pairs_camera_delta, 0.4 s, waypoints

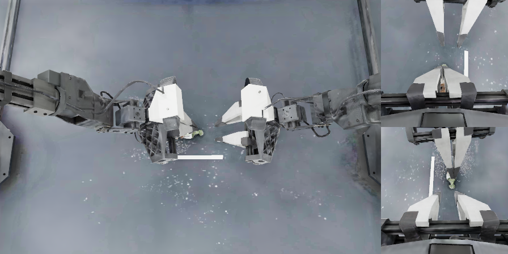R 71 9 766, -79 19 58, -1 -96 29, 26. L -5 3 782, 75 12 65, 11 95 -29, 0. Camera 788, -1 -29 -96

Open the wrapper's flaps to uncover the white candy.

R: position x=+0 y=+0 z=+0 rotation rx=+0.0 ry=+0.1 rz=+0.0 grip=+1 | L: position x=-4 y=+5 z=+14 rotation rx=-0.2 ry=-0.9 rz=+0.2 grip=+13
